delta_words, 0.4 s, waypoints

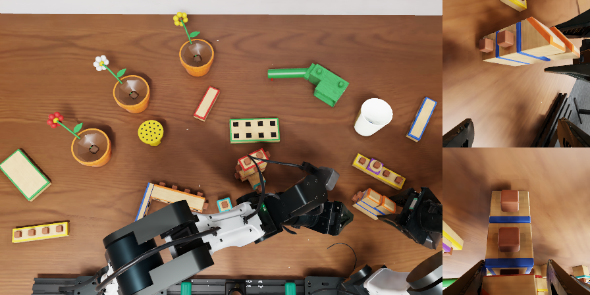R 372 829 153, -47 83 31, -55 -1 -83, 42. L 255 814 139, 83 56 5, 53 -76 -37, 58. Camera 901, 0 94 34, 100 0 0

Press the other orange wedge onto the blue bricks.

R left 3 up 11 away 6 tipaway 2 tipleft 1 open 1 L right 0 tipaway 0 open 1
